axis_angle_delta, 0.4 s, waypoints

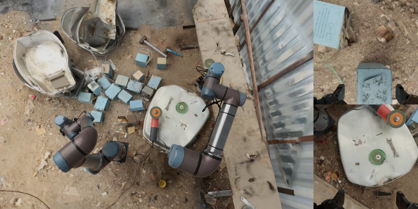R 446 -279 423, -1 0 -100, 71 71 -1, 88. L 140 678 9, -1 0 -100, -98 -20 1, 87. Camera -58 -27 1615, 30 4 -95, 13 -99 0

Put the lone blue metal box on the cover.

right position: 0.0 0.0 0.0; rotation: 0.55 -0.83 -0.06 0.1; gripper: 8.7
left position: -1.3 1.0 -5.3; rotation: 0.01 -0.79 0.61 0.6; gripper: 8.8
